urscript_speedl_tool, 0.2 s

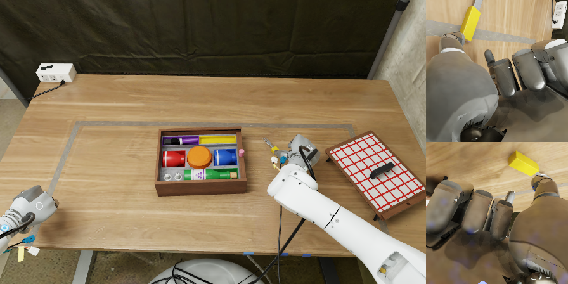R 232 827 579, -17 90 39, -87 5 -49, 32, tips -65 -143 227, -61 -186 228, -31 -147 129, -10 -149 125, 9 -156 118. L -500 833 366, -61 71 35, 46 -5 89, 40, tips -54 140 219, -53 192 221, -20 149 122, 1 151 118, 20 157 110. Camera 889, 0 80 59, 100 0 0

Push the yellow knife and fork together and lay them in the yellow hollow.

speedl(in_tool([0.006, -0.002, 0.005, 0.00, 0.01, -0.01]), a=5) # right
rq_move(161) # right
set_thumb([0.000, 0.000, 0.000]) # right
set_index([0.000, 0.000, 0.000]) # right
set_middle([0.000, 0.000, 0.000]) # right
set_ring([0.000, 0.000, 0.000]) # right
set_little([0.000, 0.000, 0.000]) # right
speedl(in_tool([0.001, 0.003, 0.005, 0.00, 0.00, 0.00]), a=5) # left
rq_move(151) # left
set_thumb([0.000, 0.000, 0.000]) # left
set_index([0.000, 0.000, 0.000]) # left
set_middle([0.000, 0.000, 0.000]) # left
set_ring([0.000, 0.000, 0.000]) # left
set_little([0.000, 0.000, 0.000]) # left
